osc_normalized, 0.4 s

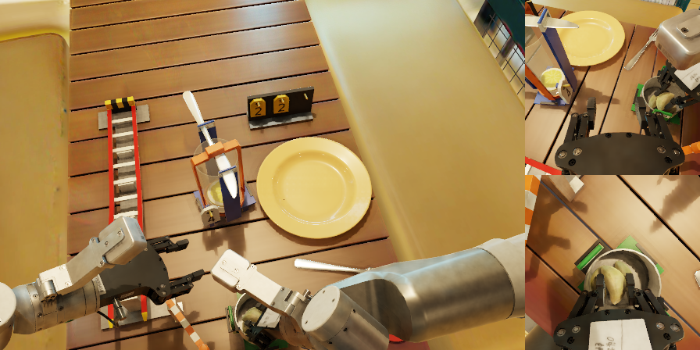R 272 56 71, 32 35 -88, 74 -68 0, 24. L 347 150 173, 29 -83 -47, -94 -33 -1, 45. Camera 113 78 809, 49 -9 -87, -18 -98 0

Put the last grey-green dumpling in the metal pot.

[0.000, -0.020, 0.113, 0.002, 0.012, 0.001, -0.12, 0.000, 0.000, 0.000, 0.000, 0.000, 0.000, -0.33]
